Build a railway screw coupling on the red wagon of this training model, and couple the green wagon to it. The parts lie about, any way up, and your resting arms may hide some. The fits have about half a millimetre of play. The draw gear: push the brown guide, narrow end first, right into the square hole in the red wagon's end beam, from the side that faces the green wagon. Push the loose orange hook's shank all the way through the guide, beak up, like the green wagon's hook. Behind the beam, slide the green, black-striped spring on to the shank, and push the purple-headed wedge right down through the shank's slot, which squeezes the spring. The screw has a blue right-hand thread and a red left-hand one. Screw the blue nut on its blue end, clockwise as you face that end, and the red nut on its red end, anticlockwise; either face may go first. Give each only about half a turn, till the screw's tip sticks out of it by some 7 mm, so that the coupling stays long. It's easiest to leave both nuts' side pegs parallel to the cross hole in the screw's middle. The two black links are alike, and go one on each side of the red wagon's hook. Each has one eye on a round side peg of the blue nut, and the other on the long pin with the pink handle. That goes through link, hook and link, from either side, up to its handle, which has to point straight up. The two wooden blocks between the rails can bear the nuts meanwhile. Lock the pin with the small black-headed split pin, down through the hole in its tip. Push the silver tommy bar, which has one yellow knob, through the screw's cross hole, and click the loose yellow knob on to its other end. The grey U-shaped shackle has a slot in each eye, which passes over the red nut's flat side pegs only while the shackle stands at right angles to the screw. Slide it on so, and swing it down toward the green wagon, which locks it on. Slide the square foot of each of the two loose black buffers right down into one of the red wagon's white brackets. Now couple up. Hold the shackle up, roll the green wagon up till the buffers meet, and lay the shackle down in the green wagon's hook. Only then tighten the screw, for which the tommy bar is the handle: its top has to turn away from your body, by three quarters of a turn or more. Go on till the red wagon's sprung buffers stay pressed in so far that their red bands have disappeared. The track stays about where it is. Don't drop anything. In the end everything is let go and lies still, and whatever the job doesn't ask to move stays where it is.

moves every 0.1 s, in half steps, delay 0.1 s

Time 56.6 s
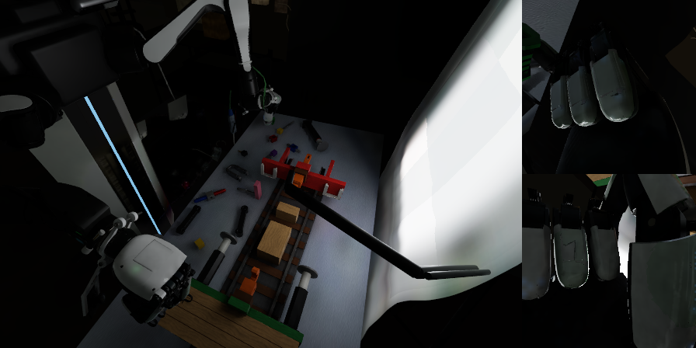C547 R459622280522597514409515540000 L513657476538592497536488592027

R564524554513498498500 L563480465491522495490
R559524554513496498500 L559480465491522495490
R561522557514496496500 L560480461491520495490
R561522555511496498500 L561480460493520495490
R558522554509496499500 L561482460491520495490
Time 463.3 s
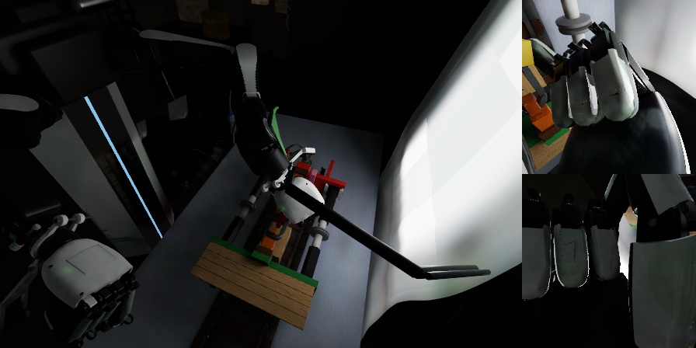C547 R438612267518598491409520536000 L524633342474593525561535429018

L520506490506504532490
L520506492500506530490
L517508493496508530490
L517508493494510530490
L517508493490508528490
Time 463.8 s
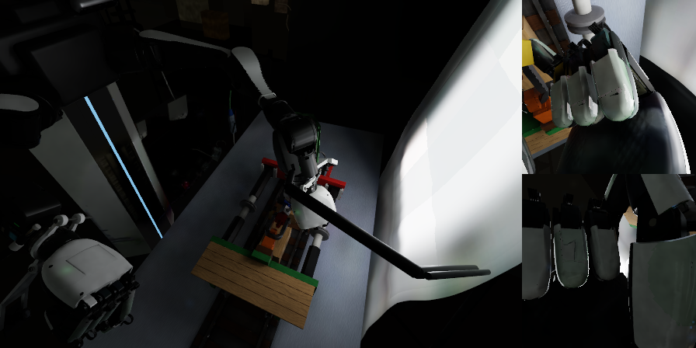C547 R438612267518598491409520536000 L527635341452582531540552424018

L516508495490508528490
L514506496494502517523
L510504495499494504523
L508502496499498497517
L501500498500500500511
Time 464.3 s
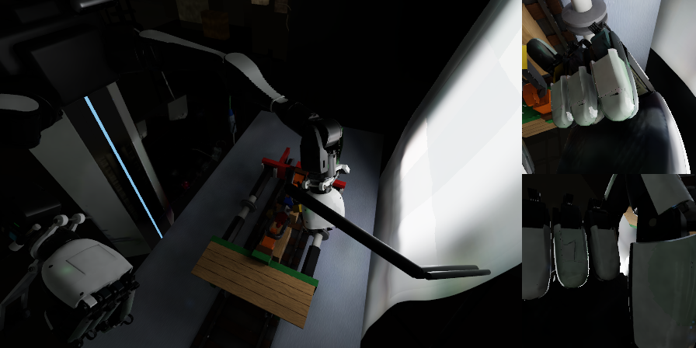C547 R438612267518598491409520536000 L529636340443577529531553421028

L500500500500500500508
L500500500501500498506
L500500500500502500505
L498500499500502500505
L499500502500498500505
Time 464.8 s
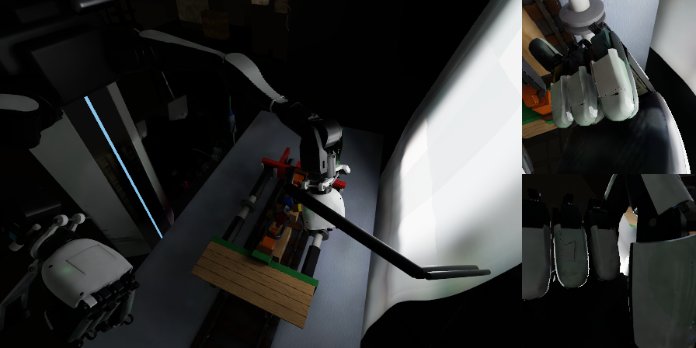C547 R438612267518598491409520536000 L529636340443577529531553421031

hold
hold
L496492492
L493484485
L489474477
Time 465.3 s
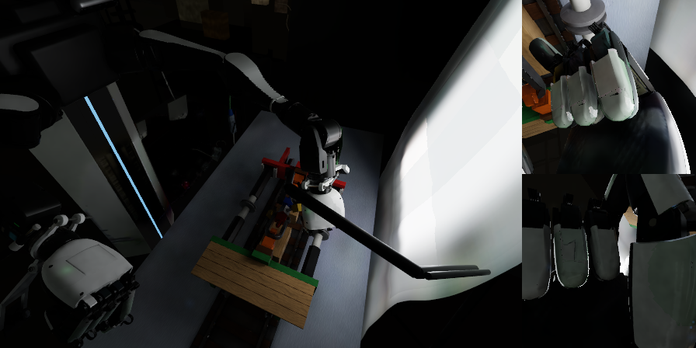C547 R438612267518598491409520536000 L529636340443577529531553421032

L484466467
L488476475
L492490487
L496498499
hold
